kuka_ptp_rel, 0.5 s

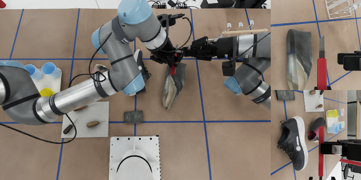R joints 52 -79 106 -15 129 -75, 462 -215 322, 21 82 -54, 9 53 84, 34. L joints -34 -152 -87 -106 -127 -69, 418 -162 305, -9 -54 -84, -20 -82 54, 19. Camera 150 0 859, 27 -1 -96, -1 -100 1

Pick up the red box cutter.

R: PTP_REL {A1 -2.55, A2 2.18, A3 -0.69, A4 -3.91, A5 -2.35, A6 -1.59}
R: GRIP(34.3)
L: GRIP(0.2)
